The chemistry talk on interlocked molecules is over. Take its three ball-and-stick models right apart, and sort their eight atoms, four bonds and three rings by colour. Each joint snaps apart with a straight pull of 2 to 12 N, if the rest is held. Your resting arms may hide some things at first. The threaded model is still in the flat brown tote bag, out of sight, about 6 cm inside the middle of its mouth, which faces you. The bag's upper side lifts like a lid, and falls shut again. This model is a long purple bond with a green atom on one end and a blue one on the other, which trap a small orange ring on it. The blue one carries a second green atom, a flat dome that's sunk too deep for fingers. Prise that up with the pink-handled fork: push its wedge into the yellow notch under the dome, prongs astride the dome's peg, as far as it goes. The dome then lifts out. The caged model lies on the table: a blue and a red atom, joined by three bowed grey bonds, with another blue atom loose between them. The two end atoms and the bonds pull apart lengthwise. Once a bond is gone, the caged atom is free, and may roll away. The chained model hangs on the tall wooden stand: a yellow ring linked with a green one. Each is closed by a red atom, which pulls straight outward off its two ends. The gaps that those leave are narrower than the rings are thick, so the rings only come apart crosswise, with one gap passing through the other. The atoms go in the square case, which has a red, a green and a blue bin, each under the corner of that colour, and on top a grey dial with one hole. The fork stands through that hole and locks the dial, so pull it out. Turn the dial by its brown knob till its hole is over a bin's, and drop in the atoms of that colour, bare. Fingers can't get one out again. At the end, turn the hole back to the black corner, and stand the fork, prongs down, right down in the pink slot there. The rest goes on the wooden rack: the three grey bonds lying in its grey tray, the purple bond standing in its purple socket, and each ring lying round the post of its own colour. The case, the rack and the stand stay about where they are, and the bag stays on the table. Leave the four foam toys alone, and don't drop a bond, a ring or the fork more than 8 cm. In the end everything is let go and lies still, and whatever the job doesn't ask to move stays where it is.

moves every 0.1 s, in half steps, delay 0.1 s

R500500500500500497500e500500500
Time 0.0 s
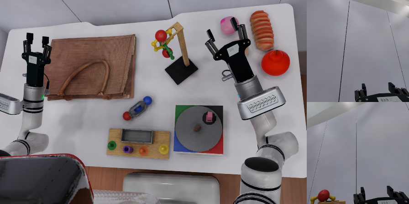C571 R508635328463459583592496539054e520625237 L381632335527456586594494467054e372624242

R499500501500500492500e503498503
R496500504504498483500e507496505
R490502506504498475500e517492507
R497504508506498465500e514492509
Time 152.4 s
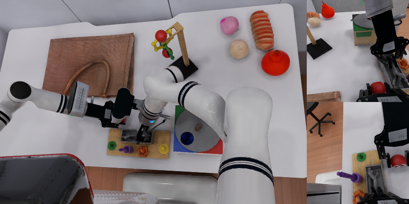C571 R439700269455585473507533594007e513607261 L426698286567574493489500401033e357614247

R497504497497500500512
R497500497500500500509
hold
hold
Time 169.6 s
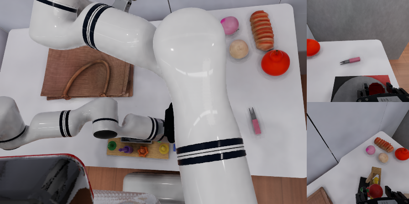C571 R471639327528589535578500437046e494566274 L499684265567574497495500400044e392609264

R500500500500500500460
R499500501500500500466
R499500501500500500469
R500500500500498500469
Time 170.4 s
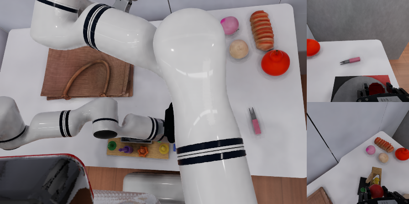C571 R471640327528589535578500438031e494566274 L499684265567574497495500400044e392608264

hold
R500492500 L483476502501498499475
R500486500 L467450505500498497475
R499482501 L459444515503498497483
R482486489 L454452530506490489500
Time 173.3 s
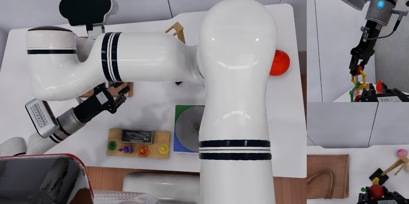C571 R453636314501590544600500499031e504565275 L447640297582506557557501418020e339608227

R500496500500490500490 L487488509505494493500
R496496498500480500490 L496494504
R493496495499466501490
R497496497500462503490
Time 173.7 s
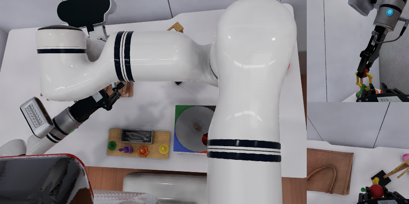C571 R452635313494590544599500515031e509565275 L444638299579500561561500421020e339609225

R499494499500464503490
R497494497500462503490
R495494497500462503490
R497496497500464500490
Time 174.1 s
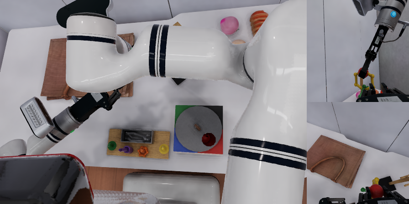C571 R451634312480590539590501543031e518566273 L444638299579500561561500421020e340609225

R496496496500464500490
R495496497500464503490
R496496498500464503490
R499496499499464501490
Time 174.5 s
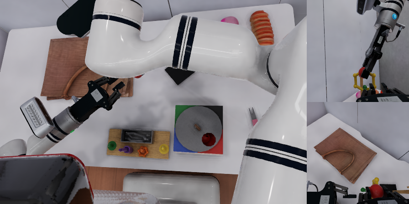C571 R449634311470590532574500568031e524567272 L444638299579500561561500421020e340609225

R497494497499464501490
R499496499499482501490e506514497
Re500512500
hold
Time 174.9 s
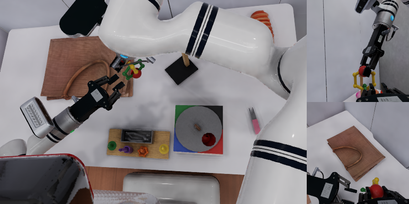C571 R449633310464590526559501580031e527569271 L444638299579500561561500421020e340609225

hold
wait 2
L516498509499498499500
L530498519
L534498518497496497500
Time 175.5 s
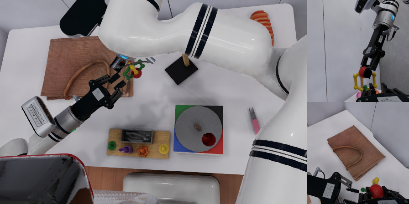C571 R449633310464590525560501580031e526570271 L446638300579500561561501421020e341610225

L527498516497496497500
L519500510
L512498511
L511500512
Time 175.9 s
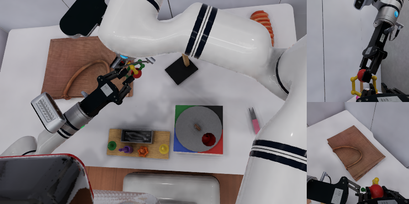C571 R449633310464590525560501580031e526570271 L450637302578499562562500422020e345614226

L512500511
L512500511
L512500511
L512500511
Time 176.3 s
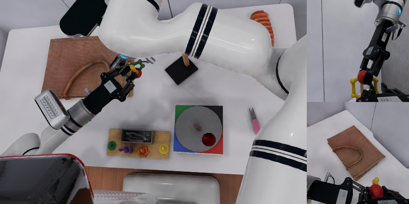C571 R449633310464590525560501580031e526570271 L453637304578499562562500422020e347616227

L507500507
L503500503499498499480
L500502503497498500480
L500502503497500500490
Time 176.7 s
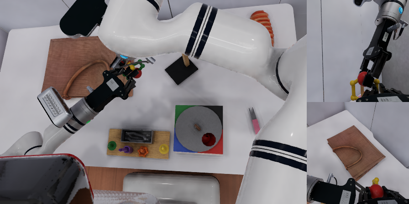C571 R449633310464590525560501580031e526570271 L454637305578499563563500422010e348616228

L500502500499500499494
L500502500499500499494
L500502500497500500494
hold
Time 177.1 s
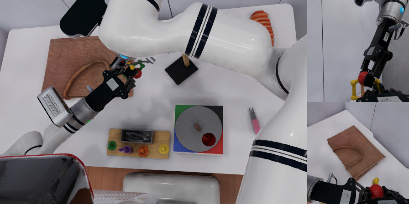C571 R449633310464590525560501580031e526570271 L454637306578499563563499422007e348617228

hold
hold
hold
R499484501
R499468501
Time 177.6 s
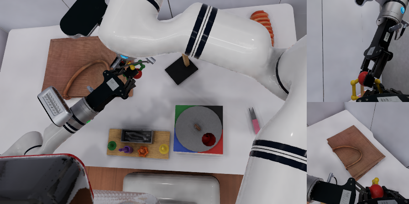C571 R449633310464590525560502580031e526569271 L454637306578500563563498422007e348616228

R499456501
R499456501
R526466499
R554474497
